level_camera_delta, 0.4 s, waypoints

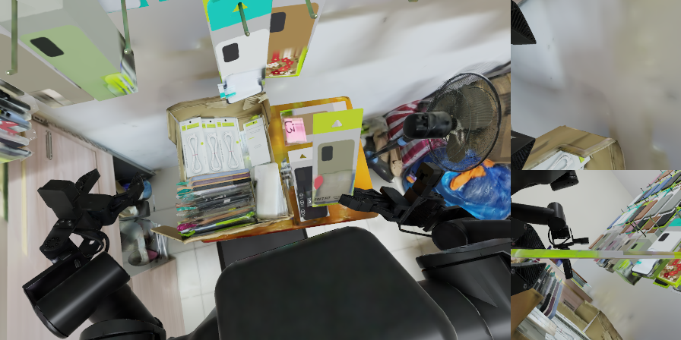R 220 604 62, -97 -21 11, -8 72 69, 14. L -359 634 138, 2 59 81, 100 3 -4, 103. Camera 813, 0 98 21, 100 0 0

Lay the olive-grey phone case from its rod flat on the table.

R592579502446499492486
